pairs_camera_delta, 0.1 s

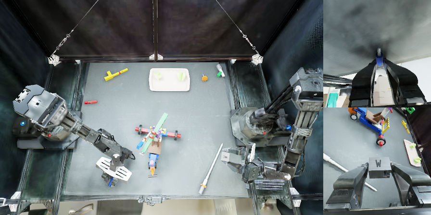R 258 196 828, -82 -14 55, 6 -99 -16, 37. L -228 340 898, -23 76 60, 90 41 -17, 12. Camera 974, 2 -41 -91

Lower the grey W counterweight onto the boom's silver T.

R: position x=-7 y=-8 z=-5 rotation rx=+7.8 ry=-10.4 rz=-1.8 grip=-37 | L: rotation rx=+0.0 ry=+0.0 rz=-0.1 grip=-12
